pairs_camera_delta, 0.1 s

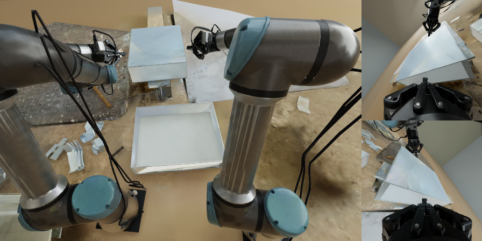R 45 -356 914, -71 -11 69, 4 -99 -11, 0. L -282 -323 908, 63 -24 74, 23 97 12, 0. Camera 766, -3 -58 -81

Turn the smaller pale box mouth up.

R: position x=-1 y=+12 z=+15 rotation rx=-0.1 ry=+0.1 rz=+0.1 grip=+1 | L: position x=+4 y=+11 z=+16 rotation rx=-0.3 ry=+0.1 rz=-0.1 grip=+1
